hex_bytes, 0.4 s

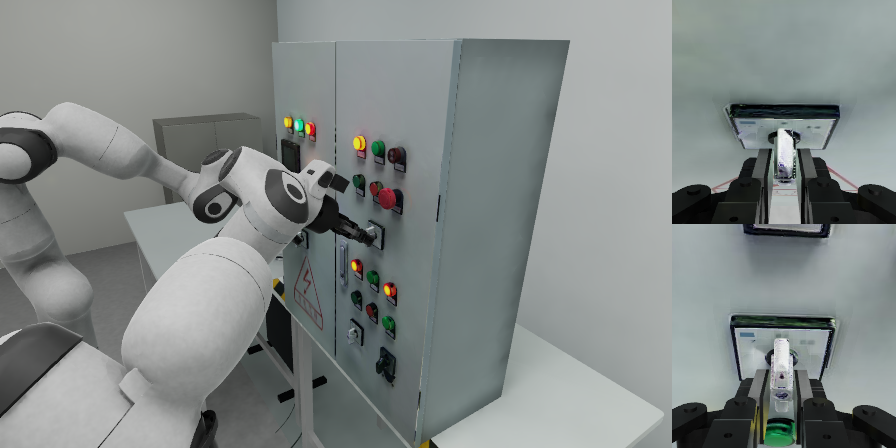R 58 365 816, 71 58 40, 51 -3 -86, 13. L -118 499 1108, 53 79 31, 53 -2 -85, 13. Camera 835, 0 38 92, 100 0 0

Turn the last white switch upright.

7EC7FF7E080580180A782800800800800800800FF6
